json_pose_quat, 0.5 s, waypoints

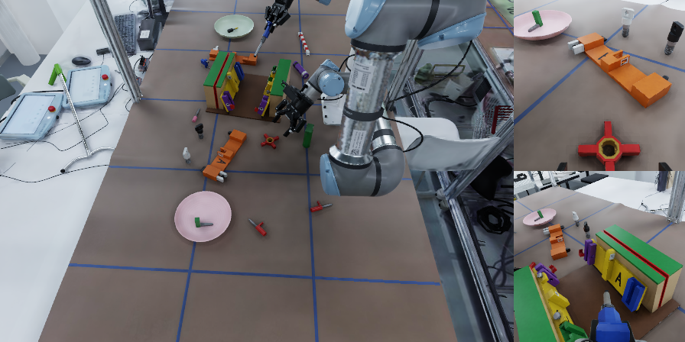R 378 -227 240, 46 62 -64, 71 -69 -15, 26. L 326 213 62, 60 37 -70, 52 -85 -1, 87. Camera 377 1112 1026, 3 -58 -82, -100 -4 0
{"right": {"position": [0.378, -0.227, 0.240], "rotation": [0.228, -0.845, -0.323, -0.361], "gripper": 0.026}, "left": {"position": [0.326, 0.213, 0.062], "rotation": [0.106, -0.889, -0.249, -0.369], "gripper": 0.087}}

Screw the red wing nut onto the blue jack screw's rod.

{"right": {"rotation": [0.229, -0.845, -0.323, -0.360], "gripper": 0.000}, "left": {"position": [0.364, 0.236, 0.016], "rotation": [0.106, -0.890, -0.248, -0.368], "gripper": 0.088}}
